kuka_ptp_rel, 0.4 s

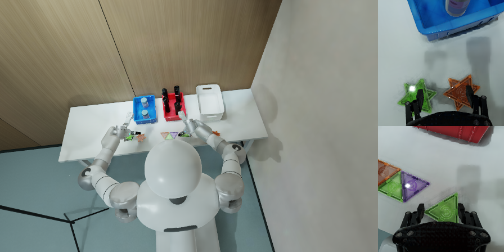R joints 60 16 -75 -56 95 52 -30, 569 -47 43, 32 19 -93, 37 -93 -6, 59. L joints -57 42 69 -60 -77 47 3, 599 329 62, 47 -11 -88, -19 -98 2, 71. Camera -185 -44 1385, 52 -3 -85, -8 -100 -2

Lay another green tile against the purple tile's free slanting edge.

R: PTP_REL {A1 0.70, A2 -2.86, A3 -1.98, A4 2.28, A5 -2.52, A6 -0.15, A7 4.44}
R: GRIP(54.4)
L: PTP_REL {A1 0.43, A2 2.12, A3 -0.30, A4 1.79, A5 0.51, A6 -1.67, A7 -1.45}
L: GRIP(71.0)
